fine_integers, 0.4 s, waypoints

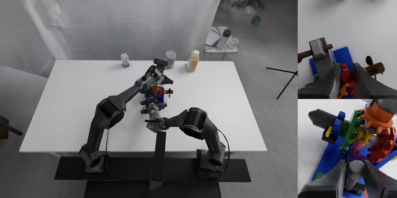R 336 -12 71, 89 -3 -45, 14 -93 35, 23. L 420 -53 180, 53 -22 -82, -37 -93 0, 15. Camera -173 38 927, 52 -2 -85, -1 -100 2
33555,-1246,7075,24558,4469,15048,2306,41983,-5275,18021,28331,-5499,9008,1467

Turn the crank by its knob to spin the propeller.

33651,-1360,7077,24551,4385,15148,2266,41643,-5259,18020,28430,-5538,9011,1244
